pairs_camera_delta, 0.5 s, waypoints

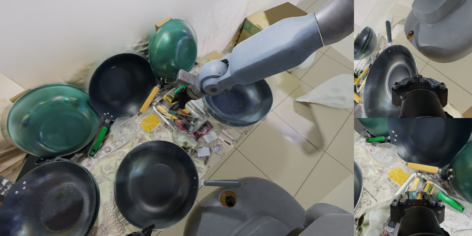R -25 -56 752, -47 23 85, 20 -91 36, 36. L -84 376 568, 49 -9 87, -6 99 14, 3. Camera 746, 1 -42 -91

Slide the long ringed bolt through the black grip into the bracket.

R: position x=+4 y=+24 z=+38 rotation rx=-0.3 ry=+0.4 rz=-0.7 grip=+1 | L: position x=+1 y=+2 z=+0 rotation rx=-0.2 ry=+0.0 rz=+0.0 grip=-3
